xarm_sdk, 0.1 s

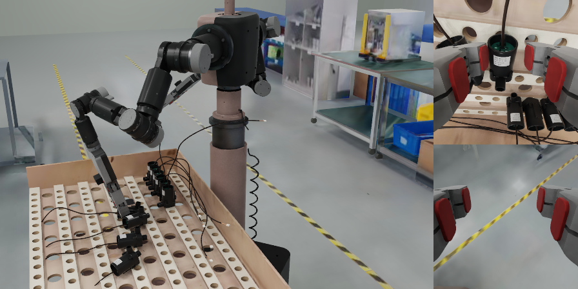R 536 -405 193, 76 1 -65, 2 -100 1, 106. L 229 468 53, -20 -23 -95, 74 -67 1, 61. Base. Camera -730 1816 896, 37 -86 -34, -92 -40 0
right.set_servo_cartesian([536.2, -405.1, 193.1, 179.4, -49.2, 1.5])
right.set_gripper_position(850)
left.set_servo_cartesian([229.5, 468.4, 53.3, 179.5, 17.5, 47.6])
left.set_gripper_position(485)
base.move(0.0, 0.0, 0.0)

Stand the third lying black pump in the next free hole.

right.set_servo_cartesian([536.3, -404.9, 193.1, 179.4, -49.2, 1.4])
left.set_servo_cartesian([229.1, 466.8, 49.9, 179.6, 17.6, 47.6])
left.set_gripper_position(474)
